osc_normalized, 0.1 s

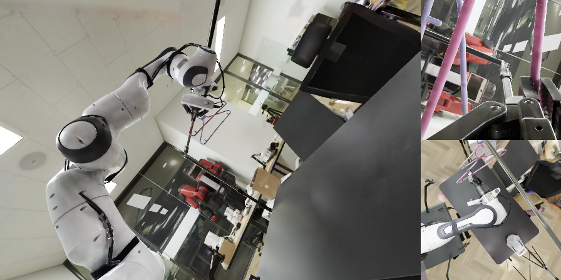R 641 81 668, 2 100 1, -37 0 93, 6. Camera 24 -481 378, 68 71 19, 47 -23 -85

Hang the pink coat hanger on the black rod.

[0.037, 0.002, -0.009, 0.000, 0.000, 0.000, 1.00]
